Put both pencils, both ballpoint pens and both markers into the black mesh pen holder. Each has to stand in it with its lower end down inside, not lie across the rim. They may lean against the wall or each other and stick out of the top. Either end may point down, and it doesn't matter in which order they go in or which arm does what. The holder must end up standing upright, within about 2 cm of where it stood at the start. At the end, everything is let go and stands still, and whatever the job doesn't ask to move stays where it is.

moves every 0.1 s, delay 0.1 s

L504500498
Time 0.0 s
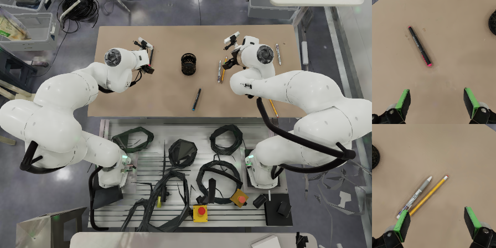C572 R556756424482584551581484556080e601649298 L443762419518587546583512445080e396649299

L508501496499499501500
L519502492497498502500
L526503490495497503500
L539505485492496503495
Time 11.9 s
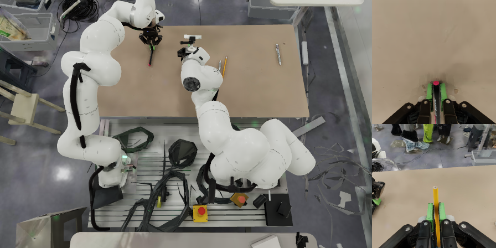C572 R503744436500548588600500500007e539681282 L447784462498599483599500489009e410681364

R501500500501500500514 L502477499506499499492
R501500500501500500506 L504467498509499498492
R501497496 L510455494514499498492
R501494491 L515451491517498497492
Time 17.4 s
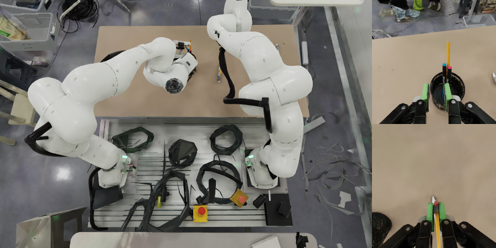C572 R549760447500600506599501483006e569661329 L492745422510562578599500487022e407650310

R476452498519497496494 L477501494487508503511
R477455498518497496494 L478500496488508502506
R481464497515498497494 L478499498490508503509
R487479497510499498494 L488501496494504502505
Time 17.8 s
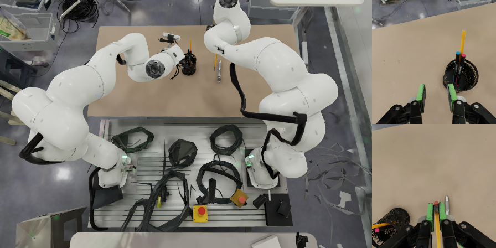C572 R538739447504594533599500488006e580653318 L482744421516575564597500475035e401649304

R487483497510499498494 L488501498494504502500
R490485499508499499494 L494501498497503501500
R478471496515499498494e453503456 L484500500493504501505
R472469494518498497494 L479501499492507503505
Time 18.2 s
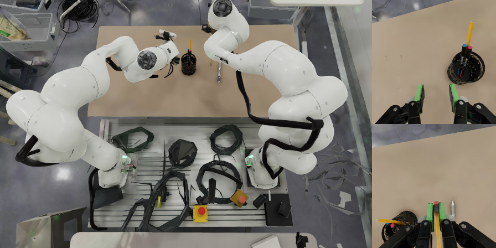C572 R532731446504589546600500490006e583652312 L477745420518580557595500470040e398649303

R467470493522496497494 L472503500488509505509
R465472492522496498494 L470502502488509505506
R464476492522497498494 L475503501489508505500
R462481492522498498494 L477502503491507504500
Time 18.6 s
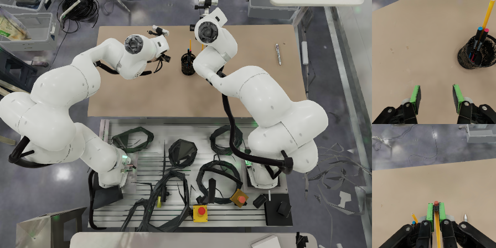C572 R517717443502570572600500496006e567657294 L466746421518589542591501459050e392649303

R466489494518498499494 L484502501494505502500
R472495497515498499494 L490501501496503501500
R482499501509498500494 L497501499
R488500502506499500494
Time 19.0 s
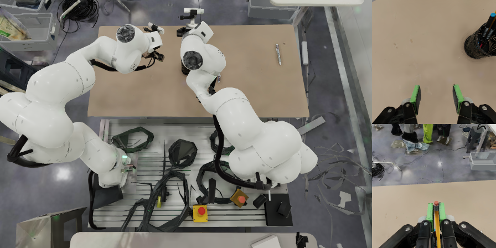C572 R503713439500550587600500500006e554666283 L459747421517592534589500454050e390649304

R496501501
hold
hold
hold
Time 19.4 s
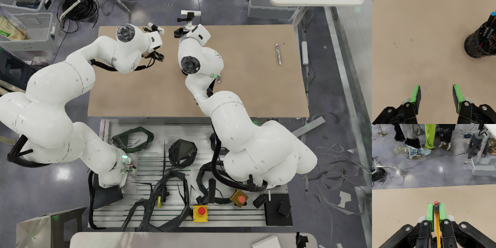C572 R501713439499547588600500501006e550669282 L459747421517592534589500454050e390649304

R501507498
R502514496
R503528493
R504536491
R504541492
